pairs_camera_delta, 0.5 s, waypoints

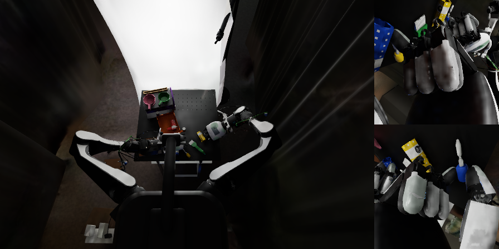R 167 76 1259, 10 68 72, 95 -27 12, 14, tips 37 91 68, 37 51 73, 23 74 6, 39 72 -7, 54 70 -19. L -61 131 1225, 23 64 74, 95 -30 -4, 26, tips 34 -100 75, 36 -47 76, 19 -74 13, 34 -73 -1, 48 -73 -14. Camera 1163, -1 -46 -89

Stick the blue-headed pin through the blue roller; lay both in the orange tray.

R: position x=+2 y=+19 z=-116 rotation rx=+23.2 ry=-2.7 rz=-19.7 grip=-14 | L: position x=+10 y=-45 z=-75 rotation rx=-8.6 ry=-9.0 rz=-1.0 grip=-26 thumb thumb_x=+0 thumb_y=+0 thumb_z=+0 index index_x=+0 index_y=+1 index_z=+0
